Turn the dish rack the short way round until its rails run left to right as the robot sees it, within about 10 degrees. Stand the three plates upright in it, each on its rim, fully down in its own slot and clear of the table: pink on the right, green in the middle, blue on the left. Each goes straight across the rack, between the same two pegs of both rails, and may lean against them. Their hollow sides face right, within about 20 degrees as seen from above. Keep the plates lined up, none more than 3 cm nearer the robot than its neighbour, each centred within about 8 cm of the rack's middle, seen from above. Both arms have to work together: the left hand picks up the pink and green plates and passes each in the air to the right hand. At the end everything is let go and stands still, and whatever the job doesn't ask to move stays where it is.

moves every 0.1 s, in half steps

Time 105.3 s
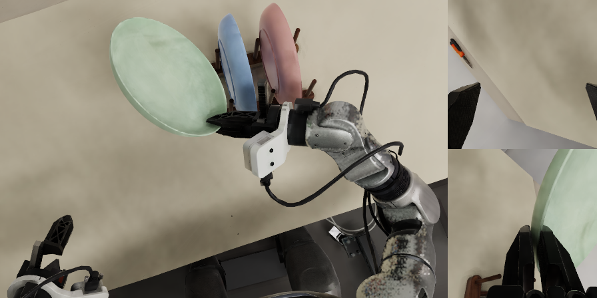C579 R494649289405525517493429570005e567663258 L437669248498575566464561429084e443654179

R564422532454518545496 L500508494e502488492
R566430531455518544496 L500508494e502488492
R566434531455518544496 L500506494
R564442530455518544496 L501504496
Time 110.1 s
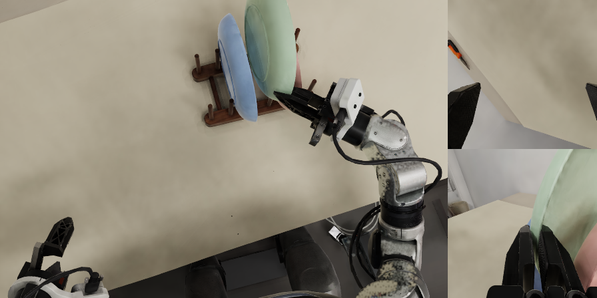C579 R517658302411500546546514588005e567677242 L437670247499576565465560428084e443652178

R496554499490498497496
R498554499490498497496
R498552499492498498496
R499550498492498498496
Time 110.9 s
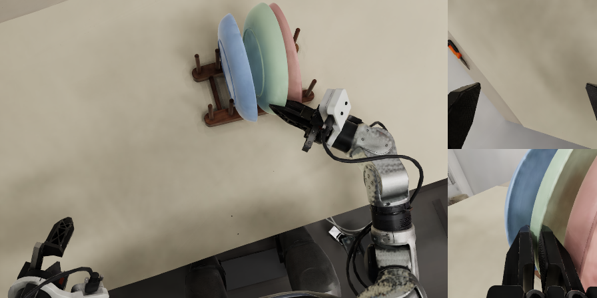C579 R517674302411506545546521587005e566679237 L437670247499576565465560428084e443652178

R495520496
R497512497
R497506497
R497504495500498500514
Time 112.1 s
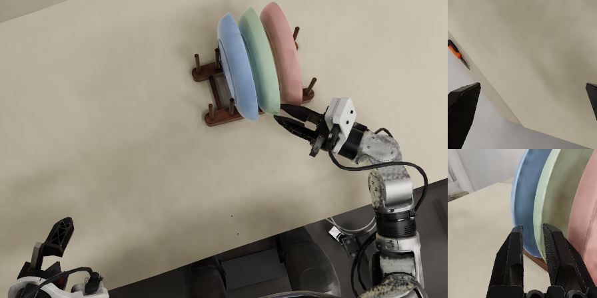C579 R521676299411506544545519587016e569679233 L437670247499576565465560428084e443652178

R558492456
R562486447500500500510
R562482440500500500510
R555480445499500502540
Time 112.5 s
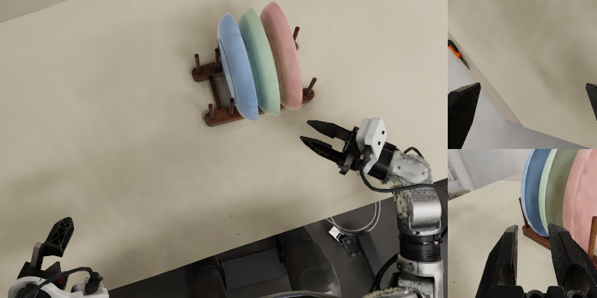C579 R532674290411507545545520587031e574678225 L437670247499576565465560428084e443652178

R547480451501500502540
R535486464501500502540
R526490474500500500528
R516494486500498500516
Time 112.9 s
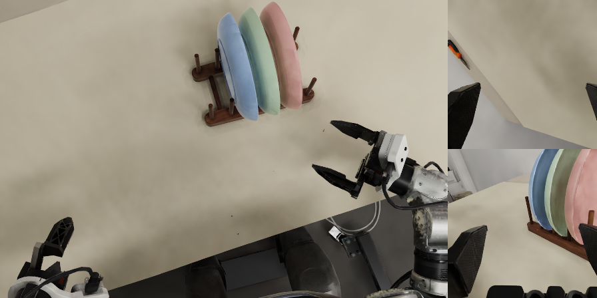C579 R537672284411506545545519587081e577676219 L437670247499576565465560428084e443652178

R508498492500500500506
R505502495
R505504497
R505504497
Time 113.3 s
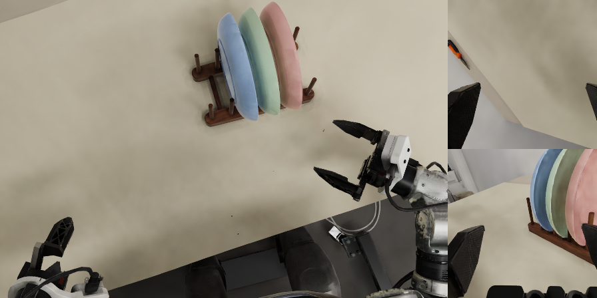C579 R538671284411505545545519587084e577676218 L437670247499576565465560428084e443652178

R503504497
R503506497
R503506497
R504506495
R504506495
R504506495
R503504497
R503504497
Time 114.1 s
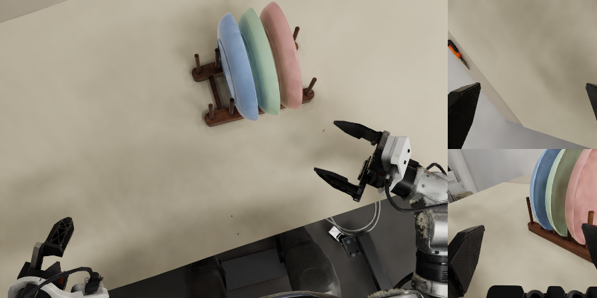C579 R538671284411505545545519587084e577676218 L437670247499576565465560428084e443652178

R502502499
R502502499
R503502497
R503502497
R502502499
hold
R501502498
R501502498
R501504498
R502504499
R502504499
R501502498
R502504499
R502504499
hold
R502504499
R502504499
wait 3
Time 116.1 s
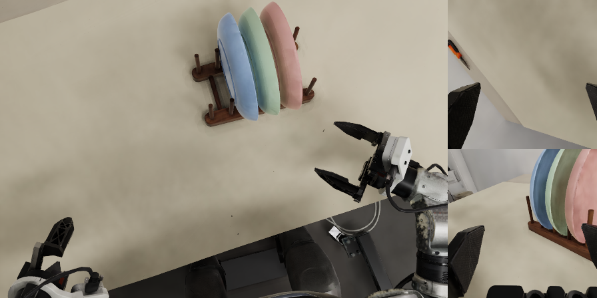C579 R538672284411506545545519587084e577676218 L437670247499576565465560428084e443652178

hold
hold
hold
hold
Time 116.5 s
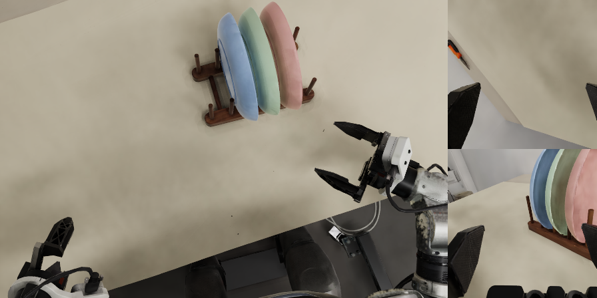C579 R538672284411506545545519587084e577676218 L437670247499576565465560428084e443652178

done
